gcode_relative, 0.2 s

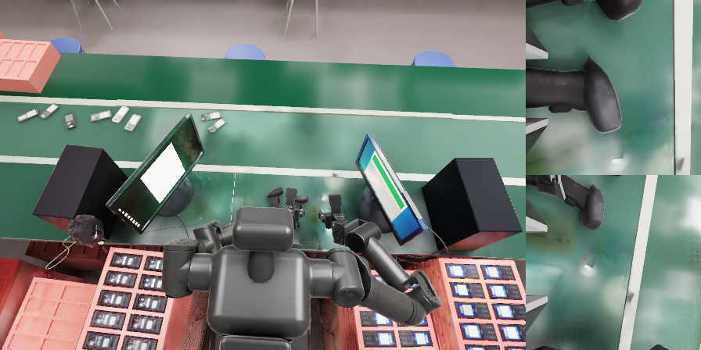R 351 -285 162, 65 2 -76, 14 -99 9, 61. L 392 -144 40, 49 -26 -83, -19 -96 19, 57. Camera -138 -12 1441, 46 2 -89, 5 -100 0

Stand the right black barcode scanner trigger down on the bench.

T1 G91 G1 X0.0 Y0.0 Z0.0 A0.0 B0.0 C0.0 S61.3
T2 G91 G1 X-2.2 Y8.9 Z21.3 A0.0 B0.0 C0.0 S57.0
